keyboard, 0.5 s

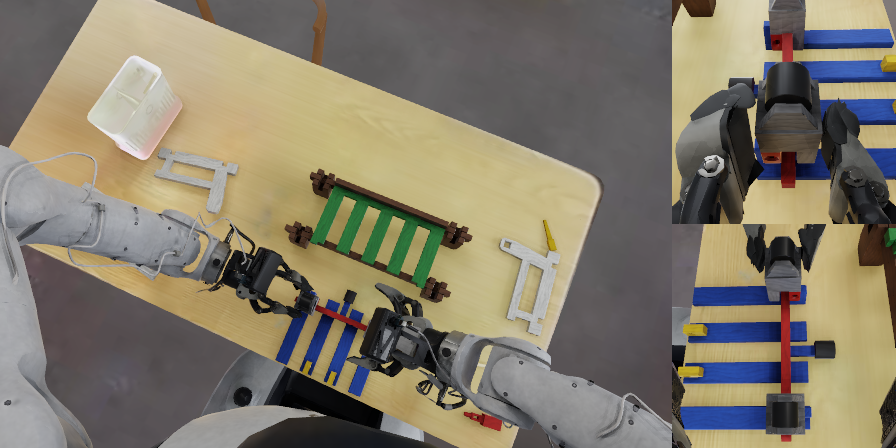R 41 778 27, -80 50 34, 39 0 92, 119. L -61 846 65, 89 25 -37, -39 0 -92, 36. Camera 920, 0 97 24, 100 0 0

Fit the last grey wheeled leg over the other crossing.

L> f6 x36
